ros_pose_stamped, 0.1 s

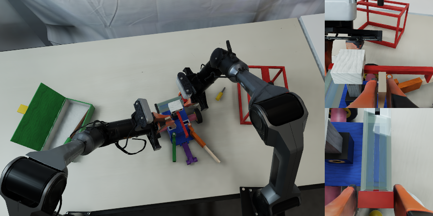R 365 -98 75, -11 50 -86, 98 22 0, 31. L 269 -32 142, 20 -92 -34, -98 -21 2, 5. Camera 9 -5 867, 39 -1 -92, -12 -99 -4
right_pose: {position: {x: 0.3654, y: -0.0983, z: 0.0747}, orientation: {x: -0.601, y: -0.753, z: -0.168, w: 0.209}}
right_gripper: {position: 0.0311}
left_pose: {position: {x: 0.2691, y: -0.0323, z: 0.1417}, orientation: {x: 0.640, y: -0.510, z: 0.443, w: 0.365}}
left_gripper: {position: 0.0054}

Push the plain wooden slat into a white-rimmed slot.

right_pose: {position: {x: 0.3654, y: -0.0983, z: 0.0747}, orientation: {x: -0.600, y: -0.754, z: -0.168, w: 0.208}}
right_gripper: {position: 0.0000}
left_pose: {position: {x: 0.2703, y: -0.0292, z: 0.1350}, orientation: {x: 0.638, y: -0.512, z: 0.446, w: 0.363}}
left_gripper: {position: 0.0000}
